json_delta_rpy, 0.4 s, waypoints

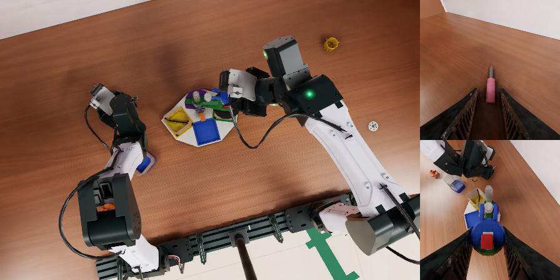R 383 -63 200, 23 65 -72, 94 -34 0, 44. L 509 288 13, 73 46 -50, 53 -85 -1, 40. Camera 263 22 888, 4 -1 -100, -26 -97 0

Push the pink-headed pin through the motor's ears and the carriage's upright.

{"right": {"position": {"x": 0.5, "y": 0.1, "z": 0.5}, "rotation": {"roll": -0.1, "pitch": -0.1, "yaw": 0.1}, "grip": 0.36}, "left": {"position": {"x": 0.7, "y": 0.5, "z": 0.1}, "grip": 0.04}}
